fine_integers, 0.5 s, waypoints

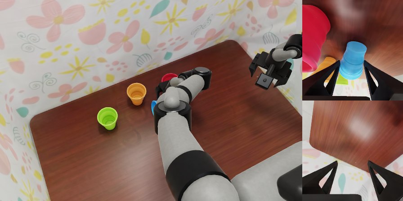R 317 -349 191, -2 0 -100, 87 49 -2, 82. L 455 -19 50, 1 36 -93, -100 -8 -4, 64. Camera 24 261 969, 45 -23 -87, -46 -89 0
31694,-34893,19073,-15776,-26969,236,8158,45486,-1872,5050,-20924,19218,3447,6366

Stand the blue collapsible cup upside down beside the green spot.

31692,-34893,19073,-15764,-26970,232,8137,45234,-2034,4941,-21018,19256,3448,8080
